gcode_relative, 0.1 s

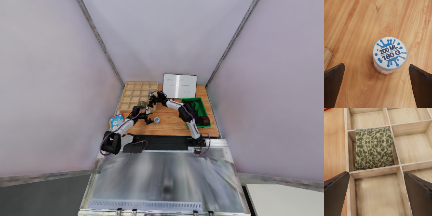R 398 177 119, 14 95 -29, 99 -15 -2, 82. L 224 123 107, 26 -89 -38, -96 -28 2, 90. Camera -166 13 953, 51 2 -86, 2 -100 -1

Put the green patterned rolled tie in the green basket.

T1 G91 G1 X0.5 Y2.4 Z-0.6 A0.2 B-0.2 C0.2 S82.5
T2 G91 G1 X-1.0 Y-0.1 Z-0.8 A0.0 B0.0 C-0.3 S89.8
